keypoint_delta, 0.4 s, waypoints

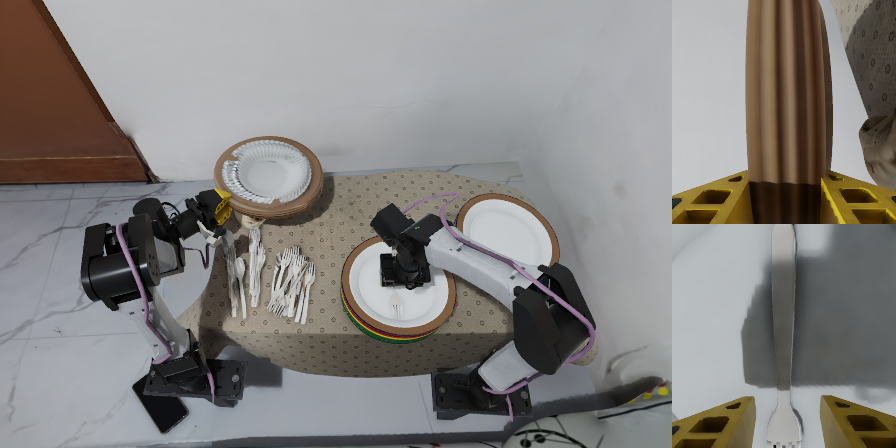R 161 873 372, -3 100 8, 100 3 4, 33. L -242 826 553, 75 8 65, -4 100 -7, 29. Camera 965, 2 86 51, 100 -2 0

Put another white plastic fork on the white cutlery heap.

R497527505498500497507499497 L500500500501471502499529498
